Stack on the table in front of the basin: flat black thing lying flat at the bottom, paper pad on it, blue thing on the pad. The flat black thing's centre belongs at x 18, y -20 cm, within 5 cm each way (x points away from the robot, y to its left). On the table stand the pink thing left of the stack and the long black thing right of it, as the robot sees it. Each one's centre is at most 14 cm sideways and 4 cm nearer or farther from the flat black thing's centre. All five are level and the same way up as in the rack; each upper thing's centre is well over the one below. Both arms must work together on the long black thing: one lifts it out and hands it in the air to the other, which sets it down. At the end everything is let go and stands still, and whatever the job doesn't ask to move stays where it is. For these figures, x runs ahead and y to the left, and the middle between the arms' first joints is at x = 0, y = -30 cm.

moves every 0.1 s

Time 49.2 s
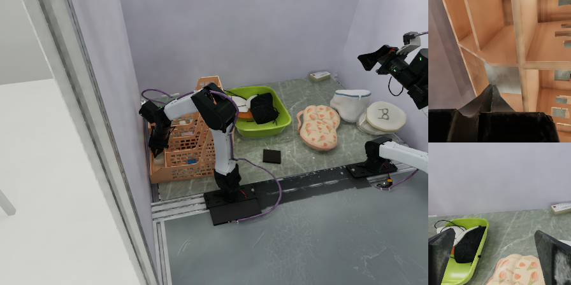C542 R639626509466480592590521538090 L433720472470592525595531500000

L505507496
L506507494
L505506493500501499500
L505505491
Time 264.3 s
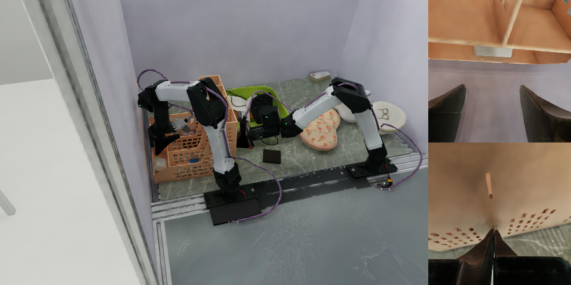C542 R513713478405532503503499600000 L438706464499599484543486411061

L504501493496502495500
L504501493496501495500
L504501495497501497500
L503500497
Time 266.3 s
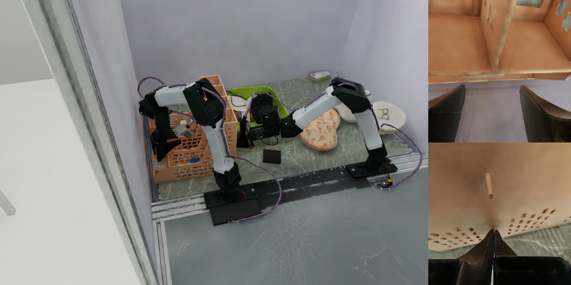C542 R513713478405532503503499600000 L440714461504598479540480411061

L499513502
L499512502
L500510502
L500509502
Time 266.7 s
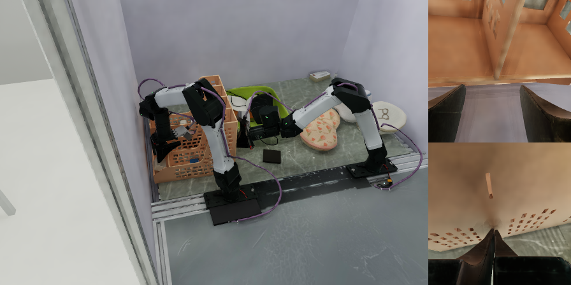C542 R513713478405532503503499600000 L440715462503598480540480411061

L500508502
L500508502
L500508502
L501506502
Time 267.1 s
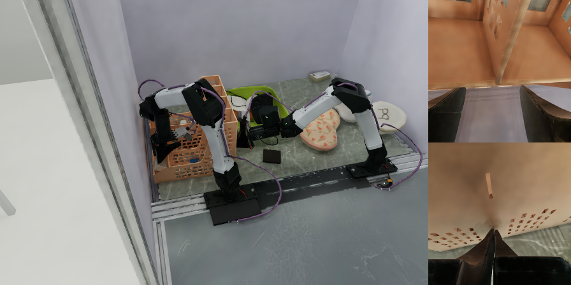C542 R513713478405532503503499600000 L440716462504598480540480411061

L500504501
hold
hold
hold
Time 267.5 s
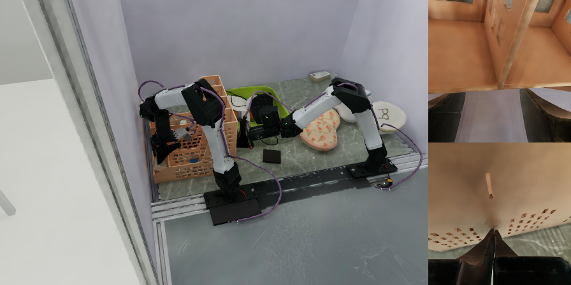C542 R513713478405532503503499600000 L439717462503598480540481410061

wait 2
L500501499
L500502499
L499504500
L498506500
L497507501
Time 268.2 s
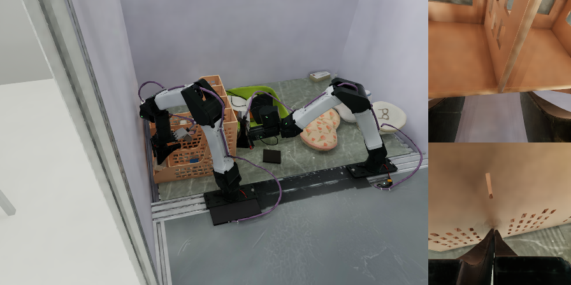C542 R513713478405532503503499600000 L440718462503598480540480410061

L497507501
L497506501
L497505501
L497503500
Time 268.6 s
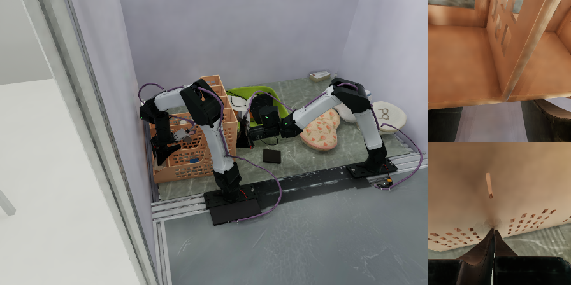C542 R513713478405532503503499600000 L439720462503598480540480410061

L498502500
L498502500
L498502499
L499501499
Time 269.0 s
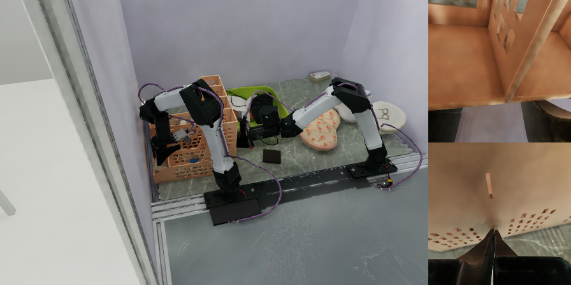C542 R513713478405532503503499600000 L439720462503598480540481410061

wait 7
L498501499500500501500
L497501499501499501500
L497502498
L496502498501499502500
L496502498501499503500
L495502498501499504500
